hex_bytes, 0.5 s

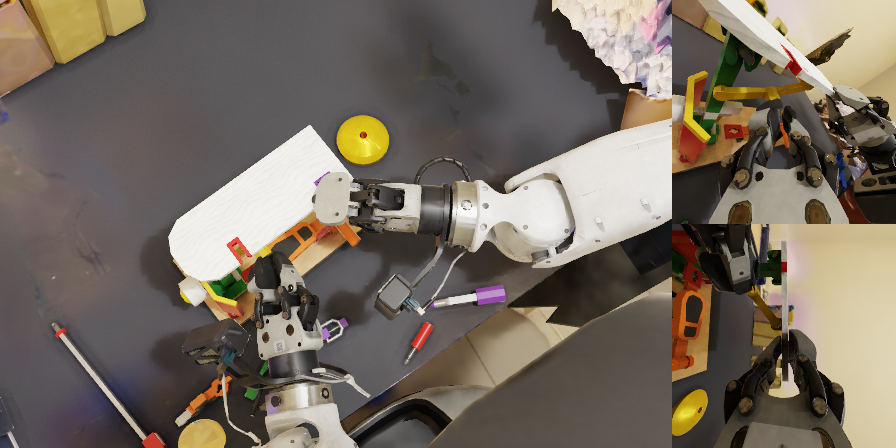R -19 794 244, -100 -1 7, 1 -100 -2, 9. L -70 850 189, -18 0 98, 75 -65 14, 0. Camera 1001, 0 96 27, 100 0 0

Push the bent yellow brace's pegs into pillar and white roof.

800800800800800800F4381A7EE823800800800FFF
